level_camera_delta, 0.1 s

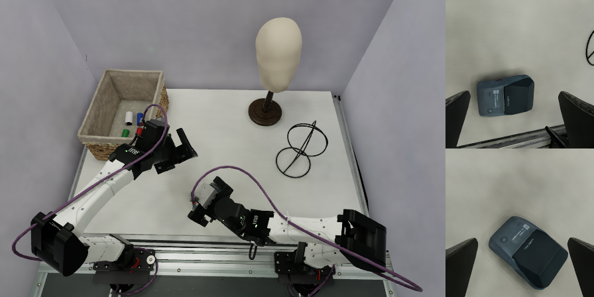R -61 842 314, -68 35 64, 59 -25 77, 95. L -133 805 435, 32 76 57, 85 -49 18, 95. Camera 991, 0 86 51, 100 0 0

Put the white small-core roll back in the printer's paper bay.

done
